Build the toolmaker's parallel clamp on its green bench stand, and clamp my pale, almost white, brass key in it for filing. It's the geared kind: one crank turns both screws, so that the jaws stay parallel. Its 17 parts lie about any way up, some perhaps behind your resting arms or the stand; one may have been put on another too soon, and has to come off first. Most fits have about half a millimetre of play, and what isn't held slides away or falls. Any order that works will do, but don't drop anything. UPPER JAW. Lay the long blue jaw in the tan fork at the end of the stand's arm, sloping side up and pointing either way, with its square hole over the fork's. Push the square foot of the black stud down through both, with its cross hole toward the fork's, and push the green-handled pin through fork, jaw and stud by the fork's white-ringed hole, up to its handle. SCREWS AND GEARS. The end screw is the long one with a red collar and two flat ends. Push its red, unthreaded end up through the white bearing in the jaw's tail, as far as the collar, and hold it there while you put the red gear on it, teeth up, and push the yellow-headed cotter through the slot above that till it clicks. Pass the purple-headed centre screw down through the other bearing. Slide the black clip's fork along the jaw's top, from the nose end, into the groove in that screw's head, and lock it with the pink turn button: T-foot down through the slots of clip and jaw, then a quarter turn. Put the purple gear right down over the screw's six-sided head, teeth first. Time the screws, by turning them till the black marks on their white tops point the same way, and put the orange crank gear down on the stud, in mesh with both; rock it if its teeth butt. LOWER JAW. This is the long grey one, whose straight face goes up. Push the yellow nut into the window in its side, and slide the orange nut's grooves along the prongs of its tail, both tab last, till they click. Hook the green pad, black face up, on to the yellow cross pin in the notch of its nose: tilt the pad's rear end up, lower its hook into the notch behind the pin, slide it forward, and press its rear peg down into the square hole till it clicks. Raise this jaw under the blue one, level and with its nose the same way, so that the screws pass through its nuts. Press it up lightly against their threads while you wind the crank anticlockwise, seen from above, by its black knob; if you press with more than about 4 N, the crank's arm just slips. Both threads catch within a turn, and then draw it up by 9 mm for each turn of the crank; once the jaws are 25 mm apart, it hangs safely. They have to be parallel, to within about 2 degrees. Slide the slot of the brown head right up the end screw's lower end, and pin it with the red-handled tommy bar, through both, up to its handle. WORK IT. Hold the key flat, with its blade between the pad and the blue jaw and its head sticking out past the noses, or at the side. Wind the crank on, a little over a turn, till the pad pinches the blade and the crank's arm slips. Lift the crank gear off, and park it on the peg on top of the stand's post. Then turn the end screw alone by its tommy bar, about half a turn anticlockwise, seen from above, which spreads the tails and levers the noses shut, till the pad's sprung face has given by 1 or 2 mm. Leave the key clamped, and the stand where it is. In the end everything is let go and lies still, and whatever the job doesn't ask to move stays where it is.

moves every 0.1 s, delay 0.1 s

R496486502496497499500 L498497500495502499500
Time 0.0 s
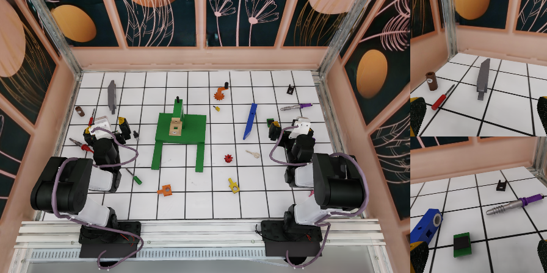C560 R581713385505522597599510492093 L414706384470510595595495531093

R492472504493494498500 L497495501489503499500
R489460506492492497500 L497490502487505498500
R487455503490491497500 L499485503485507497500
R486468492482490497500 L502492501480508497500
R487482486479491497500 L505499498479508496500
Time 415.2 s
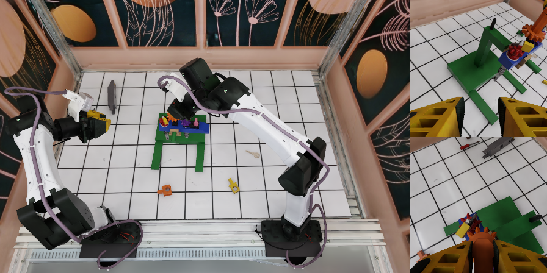C560 R478667370436569533546501589018 L432673364569547555570475433029

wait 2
R500503500
R500505499500499500490
R499507499
R498506499500498500490
R498502500
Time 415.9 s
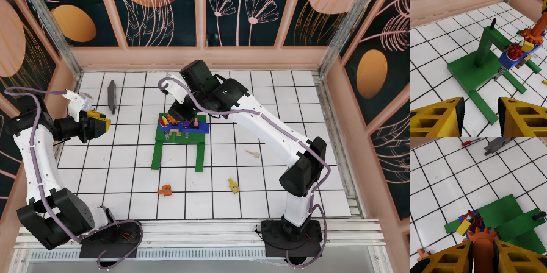C560 R478669369436570531545501589018 L432673364569547555570475433029

hold
hold
hold
R499503501
R499506501
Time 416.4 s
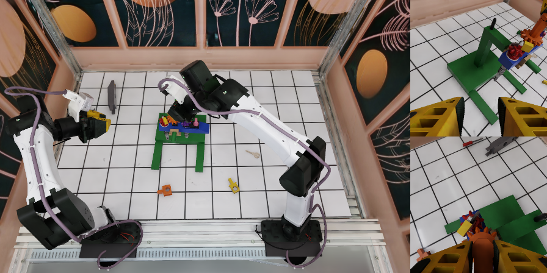C560 R478669369435570531544501590018 L432673364569547555570475433029

R500505500
R500505500
R499504500
R499502500
R499504500
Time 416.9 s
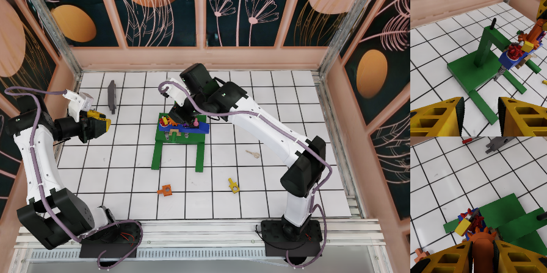C560 R478672369435570531544501590018 L432673364569547555570475433029

R499505500
R499504500
R499505500
R499505500
R499505500
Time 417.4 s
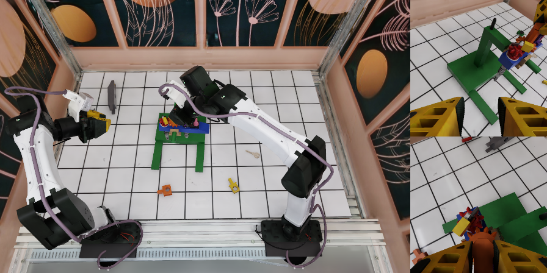C560 R478675370435570531544501590018 L432673364569547555570475433029

R499502500
R500502499
R500502500
R500502500
R500502500
R500502500
R500502500
R500502500
R500502499
R500502500
R500502500
R500502500
R500502500
R500502500
hold
R500502500
hold
R500502500
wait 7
R500502500500500500514
R500502500500500500510
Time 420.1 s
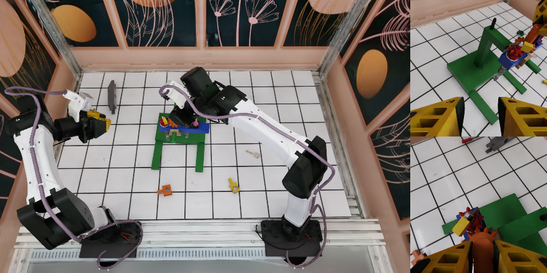C560 R478675370435569531544501590018 L432673364569547555570475433029

R500501500499500500508
R500498500
R499496500
R499497500
R499497500
R499497500
R499497500
R499497500
R500497500
R500497501
R500497501
R500497501
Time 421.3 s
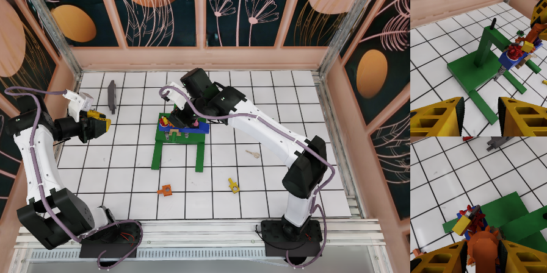C560 R478676369435570530544502590028 L432673364569547555570475433029

R500498501
hold
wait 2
R515484493
R530469486
R539472475499503499500
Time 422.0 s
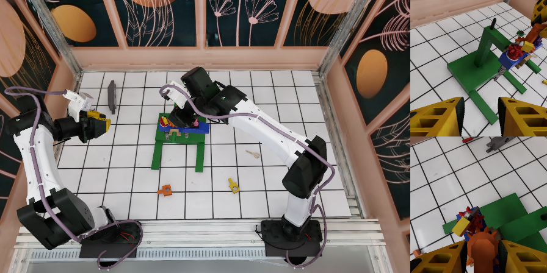C560 R479675369435569530544502590028 L432673364569547555570475433029

R543478465498505499500
R539494462496506498500
R536524466491508493500
R532544472489510489500
R532553474488511487500
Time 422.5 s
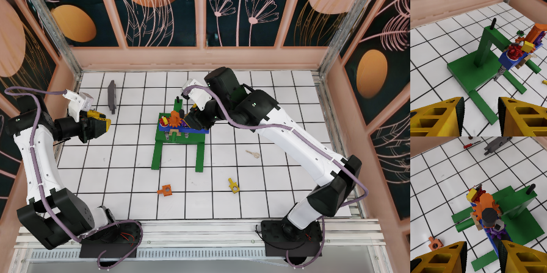C560 R492665360433566534549506587028 L432673364569547555570475433029

R533551477489511486500
R534546479490512486500
R534544480490512486500
R536547481490511484500
R537550481489511482500
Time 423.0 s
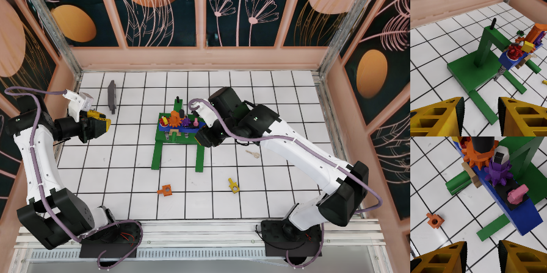C560 R501680353445578531560511579028 L432673364569547555570475433029

R537548482489511482500
R539548482489511482500
R540549481489511481500
R539545482490510481500
R539545481489511481500
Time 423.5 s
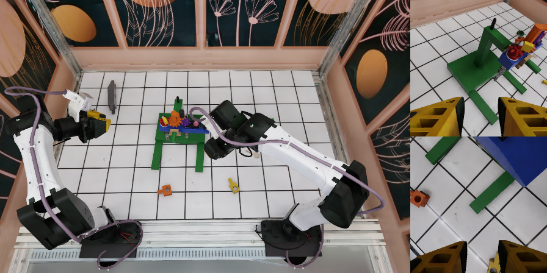C560 R509694349460588525571512570028 L432673364569547555570475433029

R540546481488511480500
R538545481489510480500
R538548481488511480500
R537549481487511479500
R536549481487511479500
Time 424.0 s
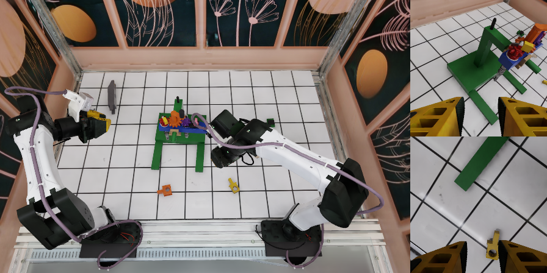C560 R516705345473595518579511560028 L432673364569547555570475433029

R531538485490508482500
R529533486491507484500
R528531486492507485500
R528533485492507485500
R527532486492506486500
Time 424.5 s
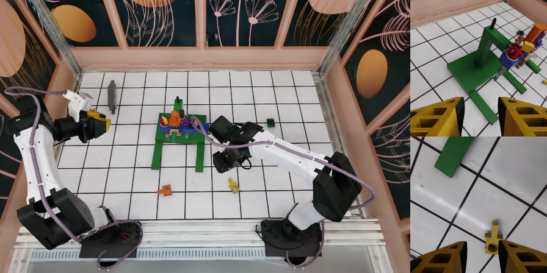C560 R519714343482598511585509552028 L432673364569547555570475433029

R525528488493505487500
R523525488494504487500
R523524488494504487500
R523524487494504488500
R523524487494503488500
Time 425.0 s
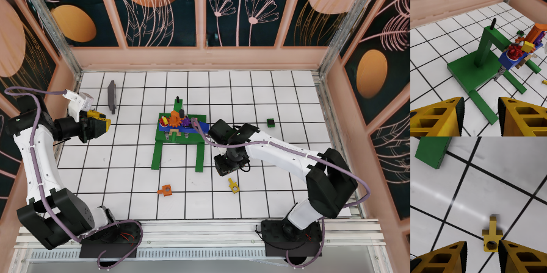C560 R521719342487599507588508546028 L432673364569547555570475433029

R522522488495502489500
R519519490496501490500
R519516491497501490500
R518516491497501490500
R518515491497500490500
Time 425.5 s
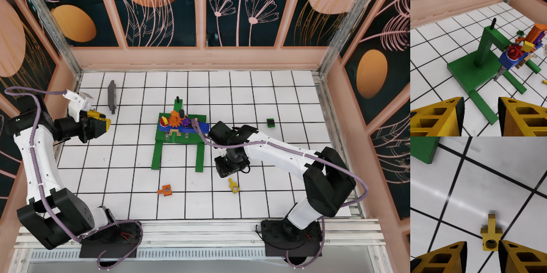C560 R522721341489599505589507544028 L432673364569547555570475433029

R518515492497500490500
R516513493497500492500
R511507495499500494500
R507503497499500497500
R505501498
